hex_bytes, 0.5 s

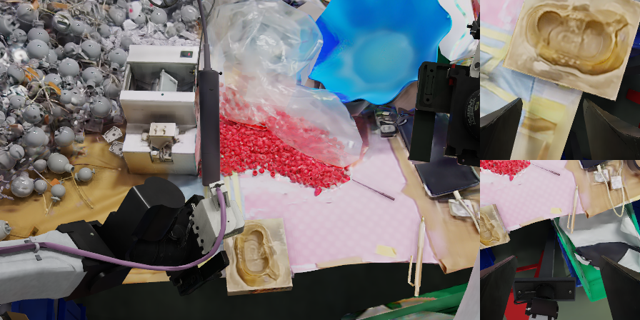R 247 505 302, 9 88 46, 99 -1 -17, 87. L -47 783 288, 70 66 28, 36 1 -93, 63. Camera 813, 0 86 51, 100 0 0

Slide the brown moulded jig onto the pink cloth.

80080080080080080000085281984181880A7EF475
